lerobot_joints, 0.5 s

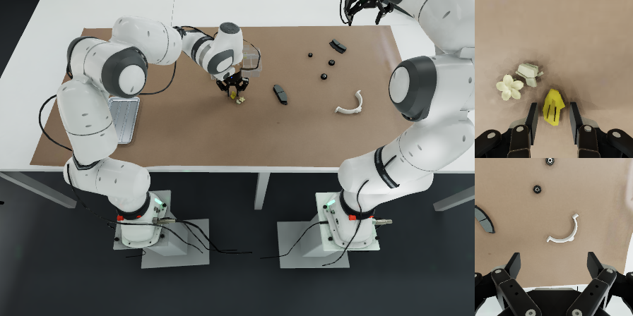R joints -1 -5 1 -99 -3 91 4, 520 -410 337, -6 -6 -100, -3 -100 6, 87. L joints -16 23 -26 -114 15 134 134, 489 45 12, 1 0 -100, 2 100 0, 38. Camera -302 3 987, 43 2 -90, 1 -100 -2
{"right_j1.pos": -0.9, "right_j2.pos": -5.2, "right_j3.pos": 0.8, "right_j4.pos": -98.8, "right_j5.pos": -3.0, "right_j6.pos": 90.7, "right_j7.pos": 3.7, "right_grip.pos": 99, "left_j1.pos": -15.9, "left_j2.pos": 22.5, "left_j3.pos": -25.9, "left_j4.pos": -113.6, "left_j5.pos": 14.8, "left_j6.pos": 134.3, "left_j7.pos": 133.9, "left_grip.pos": 43}

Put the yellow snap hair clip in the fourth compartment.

{"right_j1.pos": -0.9, "right_j2.pos": -5.2, "right_j3.pos": 0.8, "right_j4.pos": -98.8, "right_j5.pos": -3.0, "right_j6.pos": 90.7, "right_j7.pos": 3.7, "right_grip.pos": 100, "left_j1.pos": -15.8, "left_j2.pos": 22.7, "left_j3.pos": -26.0, "left_j4.pos": -113.3, "left_j5.pos": 14.6, "left_j6.pos": 133.9, "left_j7.pos": 134.0, "left_grip.pos": 0}
